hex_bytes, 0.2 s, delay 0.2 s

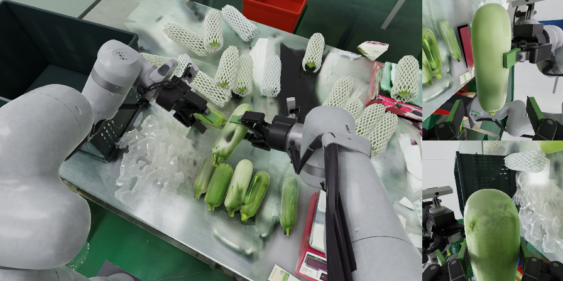R 76 677 412, -80 38 46, 33 93 -17, 68. L -1 647 397, 81 38 -45, 33 -93 -18, 88. Camera 1032, 0 88 48, 100 0 0

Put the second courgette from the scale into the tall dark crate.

7FD8057FE800800800AF8800800800800800800000
